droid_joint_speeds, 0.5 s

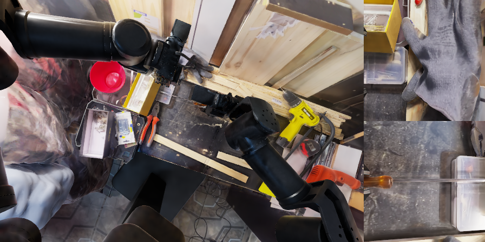R joints -61 -7 92 -74 -13 39 52, 404 105 39, -13 33 -94, 94 34 -1, 16. L joints -70 60 -93 -103 156 25 77, 383 274 121, -4 12 -99, 31 -94 -13, 61. Camera 291 137 718, 1 0 -100, 61 -79 1

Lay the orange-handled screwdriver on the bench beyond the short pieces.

[-0.07, -0.31, 0.01, -0.25, -0.01, -0.02, 0.06, 1.00, -0.05, 0.06, -0.15, -0.17, -0.04, -0.08, -0.12, 0.59]
